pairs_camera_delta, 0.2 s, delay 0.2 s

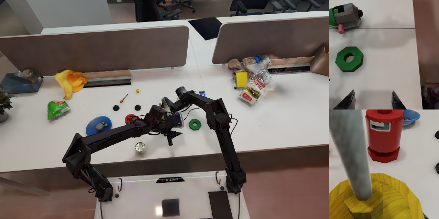R -27 35 1016, -88 46 13, -33 -78 54, 74. L 74 103 852, 79 19 58, 15 85 -50, 34. Camera 913, -2 -57 -82

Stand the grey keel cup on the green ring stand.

R: position x=+1 y=+2 z=+1 rotation rx=-0.2 ry=+0.3 rz=-0.5 grip=+14 | L: position x=+0 y=+0 z=+0 grip=+1
